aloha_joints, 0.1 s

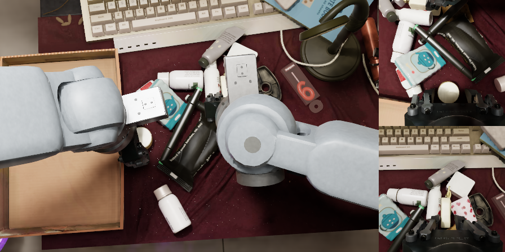R joints -14 57 -54 102 120 -20 74, 469 -72 42, 38 1 -93, 4 -100 1, 27. L joints -34 -69 117 -97 -87 27 7, 406 76 24, 3 -17 -98, -98 -18 0, 55. Camera 249 7 1000, 18 -1 -98, -6 -100 0
[-0.591, -1.212, 2.048, -1.699, -1.525, 0.472, 0.128, 0.54, -0.246, 1.003, -0.946, 1.783, 2.088, -0.342, 1.291, 0.26]

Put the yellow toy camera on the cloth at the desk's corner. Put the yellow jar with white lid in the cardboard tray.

[-0.590, -1.219, 2.055, -1.694, -1.528, 0.469, 0.123, 0.53, -0.224, 1.003, -0.972, 1.783, 2.101, -0.327, 1.282, 0.25]
